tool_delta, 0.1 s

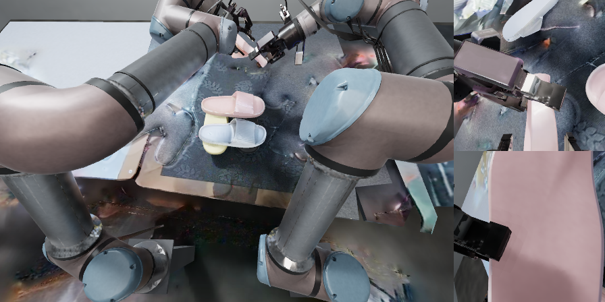R 99 475 594, -79 59 -15, 49 77 41, 75. L 67 434 625, 68 72 12, -61 65 -45, 51. Camera 764, 0 90 44, 100 0 0

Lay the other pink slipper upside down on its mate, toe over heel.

R500500500500500500460 L500499444500500500499
